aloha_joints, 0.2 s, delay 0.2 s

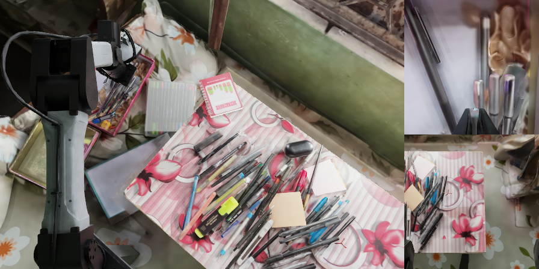R joints -13 78 99 -85 -6 -12, 274 -276 418, 45 0 -89, 0 -100 0, 98. L joints 41 165 110 -16 -4 31, 401 599 -95, 20 27 -94, 21 -95 -23, 8. Camera 161 77 774, 26 21 -94, 62 -78 0
[0.719, 2.879, 1.922, -0.276, -0.072, 0.546, 0.08, -0.232, 1.353, 1.725, -1.483, -0.111, -0.209, 1.00]

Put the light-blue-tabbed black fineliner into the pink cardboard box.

[0.731, 2.939, 1.995, -0.258, -0.068, 0.558, 0.05, -0.232, 1.353, 1.725, -1.483, -0.111, -0.209, 1.00]
